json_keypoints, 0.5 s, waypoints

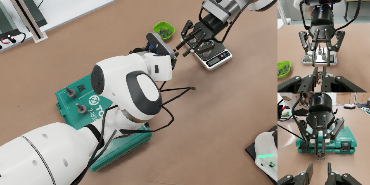R 453 -369 205, -3 90 -44, 100 3 0, 34. L 450 -326 218, 3 -88 -47, -100 -4 0, 14. Camera 152 15 810, 36 -24 -90, -53 -85 1
{"right": {"points": [456.6, -476.8, 257.9, 425.8, -370.1, 204.9, 480.1, -368.2, 204.9]}, "left": {"points": [446.0, -219.6, 273.9, 433.1, -326.3, 218.0, 466.9, -325.1, 218.1]}}

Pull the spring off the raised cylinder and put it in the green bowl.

{"right": {"points": [455.1, -445.7, 242.9, 423.9, -339.1, 189.9, 478.7, -337.1, 189.8]}, "left": {"points": [446.1, -219.6, 273.8, 440.0, -326.0, 217.9, 459.9, -325.3, 218.0]}}
